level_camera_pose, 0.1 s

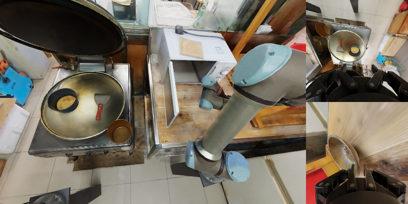R 606 718 454, 74 67 2, -59 63 51, 32. L -508 344 195, -9 88 46, -98 2 -22, 88. Camera 763, 10 87 49, 99 -11 0
R652680363574567502441563551032 L373586299491588546402502478088

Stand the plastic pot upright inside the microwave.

R649676364574567502441563551046
